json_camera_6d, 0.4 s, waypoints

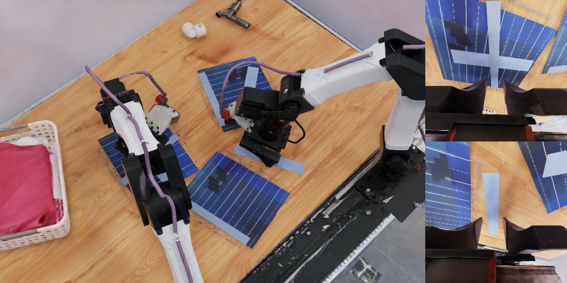R 142 30 1352, -24 45 86, 34 -79 50, 52. L -178 52 1334, 19 37 91, 73 56 -38, 38. Camera 1186, 0 -53 -85
{"right": {"position": [0.142, 0.030, 1.352], "rotation": [-0.909, -0.416, -0.036, 0.343, -0.793, 0.503], "gripper": 0.052}, "left": {"position": [-0.178, 0.052, 1.334], "rotation": [0.655, -0.737, 0.166, 0.732, 0.563, -0.384], "gripper": 0.038}}

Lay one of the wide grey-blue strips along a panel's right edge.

{"right": {"position": [0.143, 0.042, 1.370], "rotation": [-0.908, -0.417, -0.031, 0.348, -0.793, 0.499], "gripper": 0.053}, "left": {"position": [-0.179, 0.063, 1.353], "rotation": [0.658, -0.735, 0.166, 0.730, 0.568, -0.380], "gripper": 0.038}}
